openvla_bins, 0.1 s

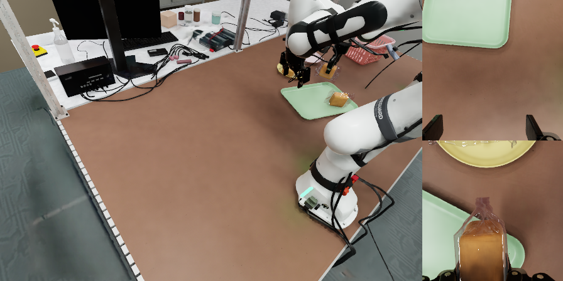R 675 -401 1314, -7 66 75, 65 -54 53, 41. L 335 -245 949, 19 54 82, 42 71 -57, 89. Camera 767, 10 -66 -75

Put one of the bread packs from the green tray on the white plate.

131 113 144 129 128 128 119 128 128 128 128 128 128 255
